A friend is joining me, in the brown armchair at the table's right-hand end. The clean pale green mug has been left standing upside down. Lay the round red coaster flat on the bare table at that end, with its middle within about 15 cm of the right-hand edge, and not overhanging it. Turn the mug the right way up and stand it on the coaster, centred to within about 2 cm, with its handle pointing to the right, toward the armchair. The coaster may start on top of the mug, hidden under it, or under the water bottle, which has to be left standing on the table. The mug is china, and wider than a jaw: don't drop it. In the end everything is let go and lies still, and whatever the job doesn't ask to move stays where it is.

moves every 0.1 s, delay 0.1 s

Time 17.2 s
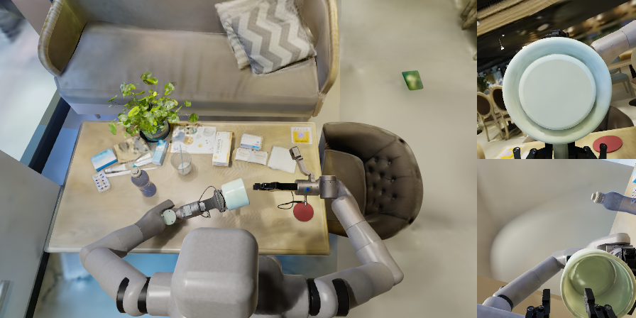C565 R510746341401489498489597523039e605740271 L494772341594473523530526408016e385746282

R500499500
hold
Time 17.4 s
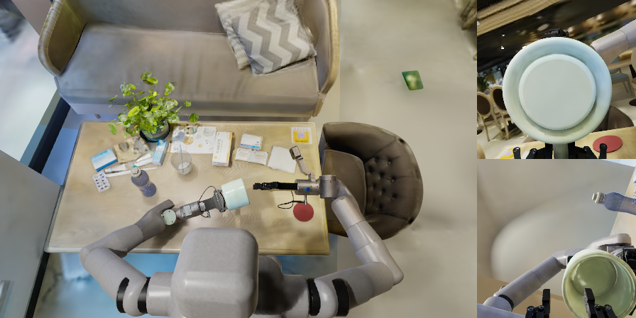C565 R510746341401488498488597523039e605740271 L494772341594473523530526408016e385746282

hold
R485500493501499497500
R470500486503498495500
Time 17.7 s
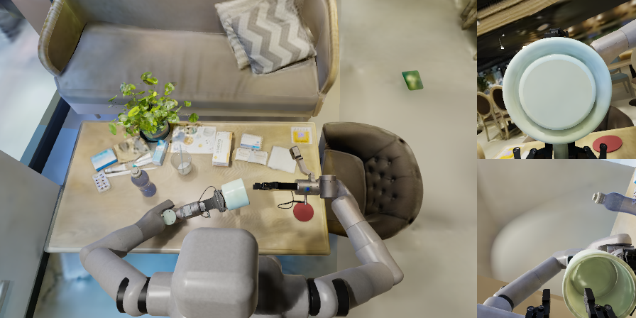C565 R509746341401490498490597523039e605740271 L494772341594473523530526408016e385746282

R470498484502498497500
R475499487e501497503
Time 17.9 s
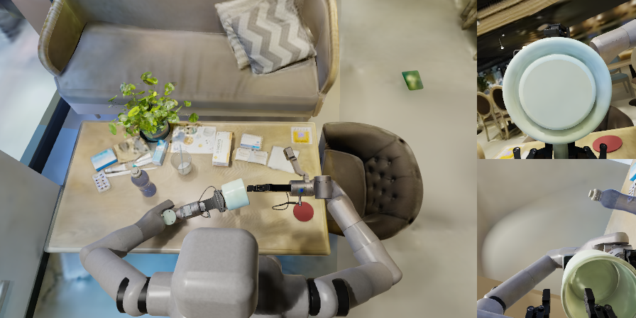C565 R502746338400494497493596525039e604741271 L494772341594473523530526408016e385746282

R487501493500499500462e503495504
R497501497501499499462
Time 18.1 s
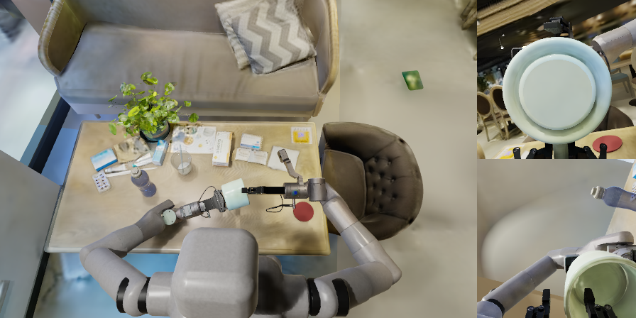C565 R499746336400493497492597525033e604741271 L494772341594473523530526408016e385746282

R501500500500500500475
R500501500500500500494
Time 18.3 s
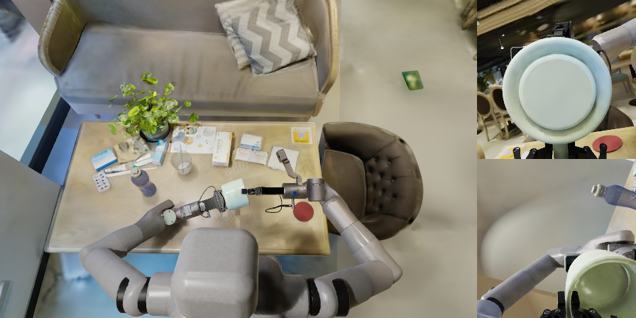C565 R498746336400493496492596525006e604740272 L494772341594473523530526408016e385746282

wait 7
L500500500500500500533
L500500500500500500533
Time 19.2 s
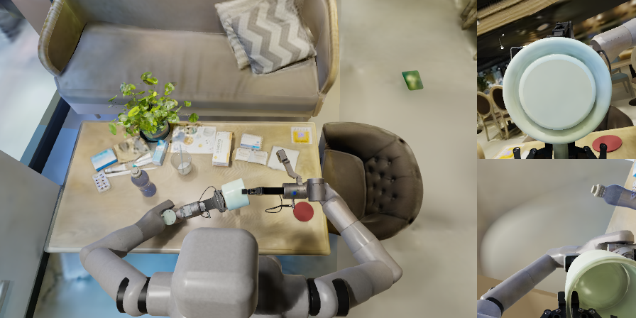C565 R498746336400494496493596526006e604740272 L494772340594473523530526408021e385746282

L500500500500500500526
R500497500 L501501499499500500508
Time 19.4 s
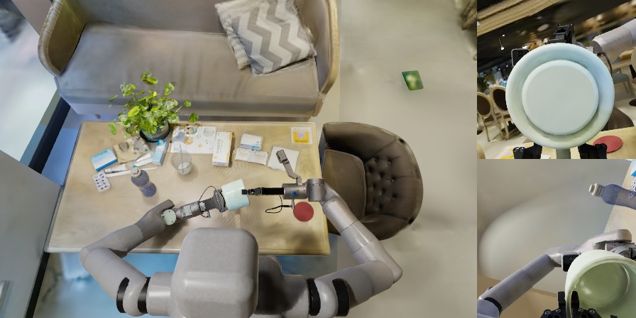C565 R498747336400494496493597525006e604740272 L494772341593473523530526408047e385746282

R500497500
R500498500
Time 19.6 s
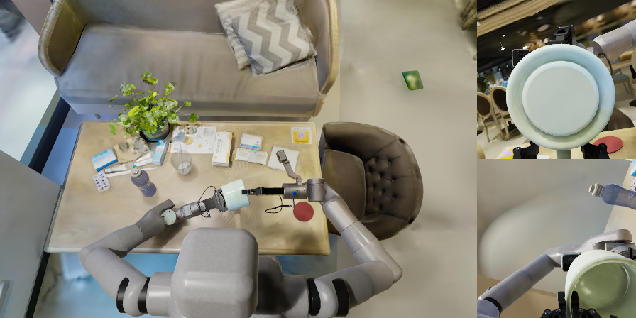C565 R498747336400494496493597525006e604740272 L494772341593472523530526408047e385746282

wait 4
L480501495
L459502490499499501500
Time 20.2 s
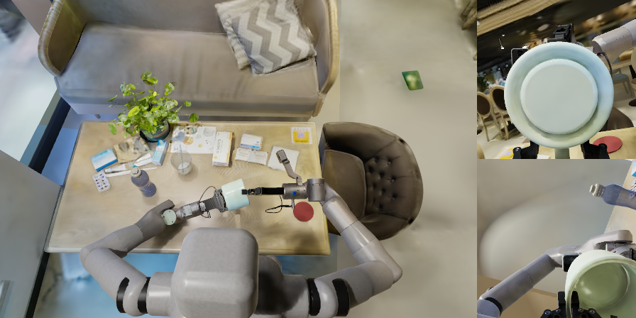C565 R498746336400494496493596525006e604740272 L492771340593471522530526408047e383744280

R512510501500504490496 L443503491493495508506
R525520502500507479496e526465488 L438498492486492512506e459452459
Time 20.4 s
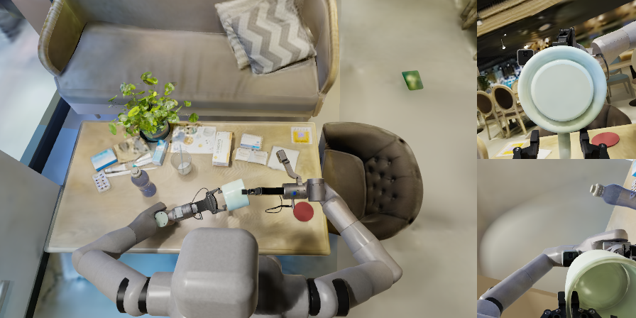C565 R499747336400496497495597525006e606739271 L483772339593475525531524408048e379740277

R536527503501509472496e531453485 L441492495481489517513e460436454
R539530503502509470496 L447488499477487520510
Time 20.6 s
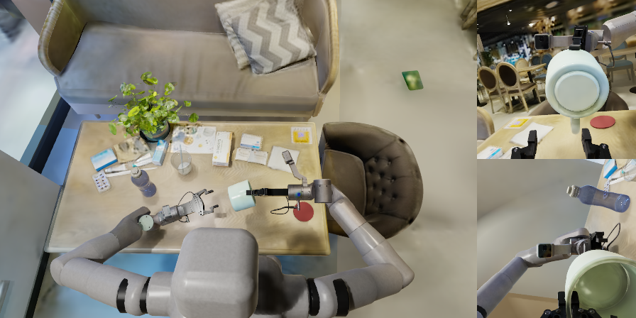C565 R506753337402518505519595524006e612730267 L468772338593493537537513408056e369726267

R540530502501509469496 L455484499478488519514
R540528503501510469496 L459485500481489519509
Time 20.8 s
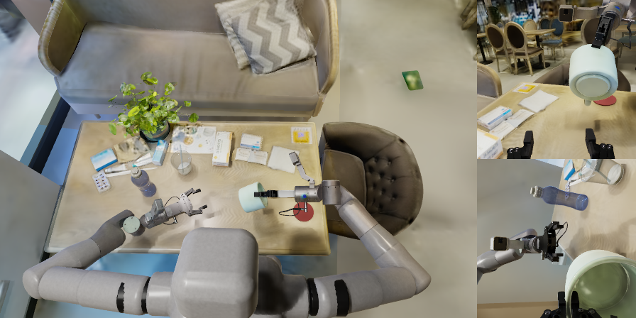C565 R514760337409539511541589522006e616721264 L458770338588514545545502411064e364711260

R539527503502510469496 L477489501491494511505
R539528502502509470496 L493492501500498503500
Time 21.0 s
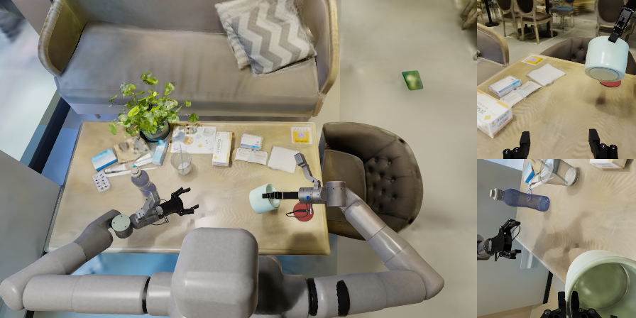C565 R520765338418554517557580519006e618716263 L453768338585525547549499413069e363703256

R538527502501509470496 L500498500
R539527503501509470496
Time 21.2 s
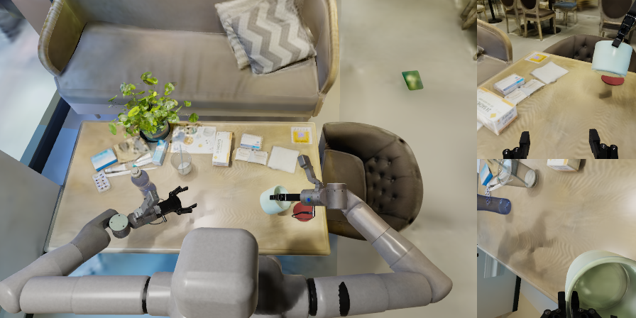C565 R531773338438575523578561513006e620711261 L452767339584526548550500413069e363701255

R537526503502509471496
R537526503501509471496
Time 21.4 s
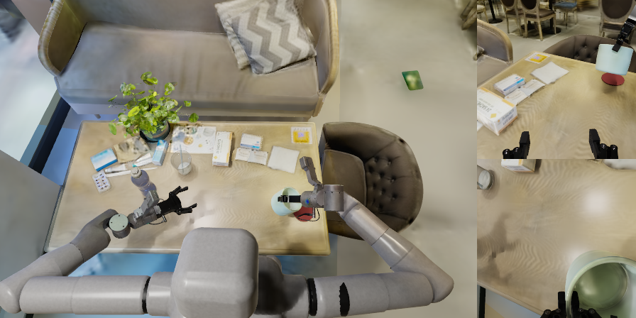C565 R537777339453584527588547509006e619711262 L452767339584526548550500413069e363701255

R534527502501509471496
R533528503501509471496e487532518
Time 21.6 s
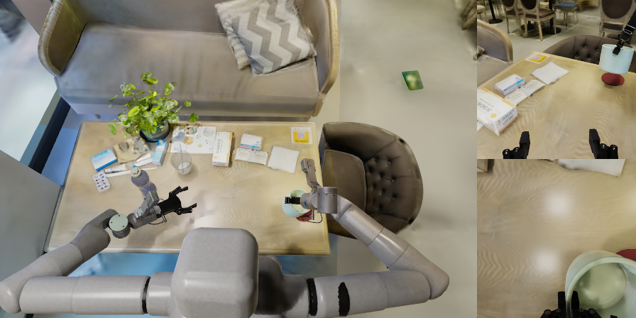C565 R548784339481593530598520500006e618716265 L452767339584526548550500413069e363701255

R521531502501505481496
R509534501500503490496
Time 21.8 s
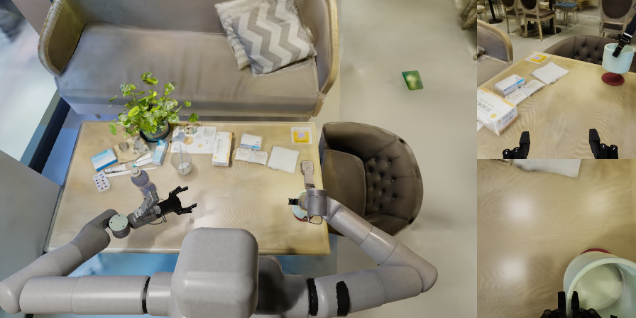C565 R553790340496595532600505496006e616721268 L452767339584526548550500413069e363701255

R507534498499502494496
R503531498
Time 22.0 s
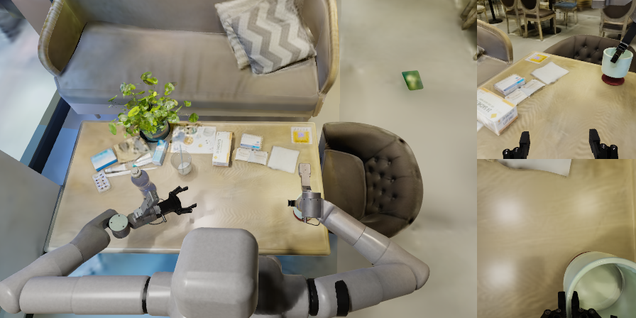C565 R554797340501595531600501495006e614725269 L452767339584526548550500413069e363701255

R503522498
R504515498
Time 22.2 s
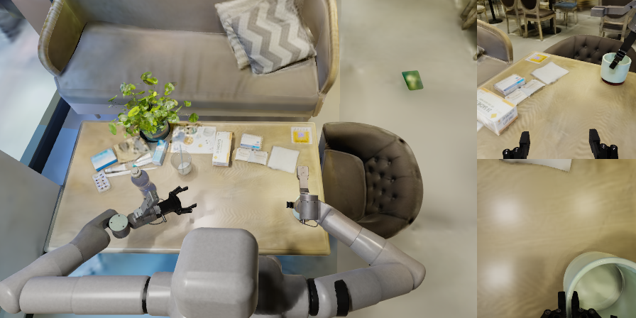C565 R554800340501595531600501495006e613726269 L452767339584526548550500413069e363701255

R503507500e501497504
R504504500e501495504
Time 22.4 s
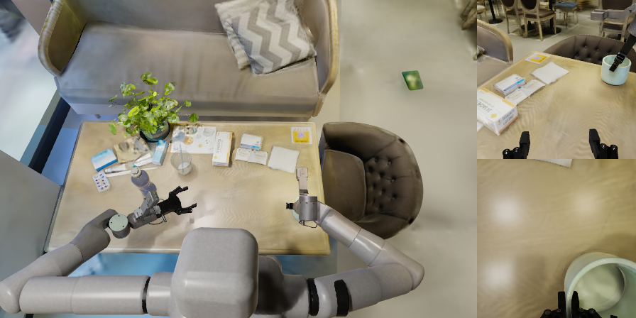C565 R553802340500595532600501495006e613727269 L452767339584526548550500413069e363701255

R506503500
R506504500
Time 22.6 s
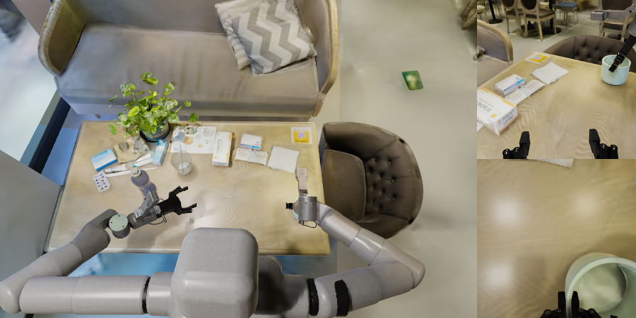C565 R553802340500595532600501495006e613726270 L452767339584526548550500413069e363701255

R506504500
R506504499
R506504499
R506503500
R506503500
R506504499
R506504499
R505503500
R505504500
R506504499499501498532
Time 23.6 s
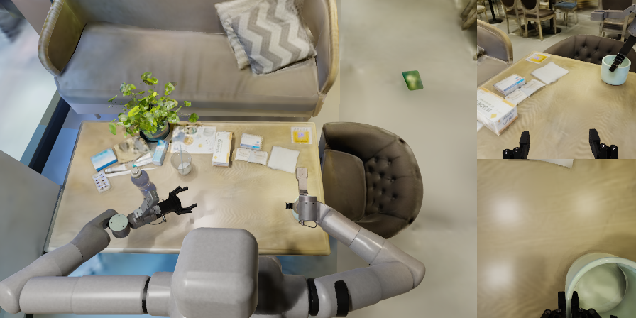C565 R553802340500595532600501495006e613726270 L452767339584526548550500413069e363701255

R506504499499501498532
R505503499500500499524
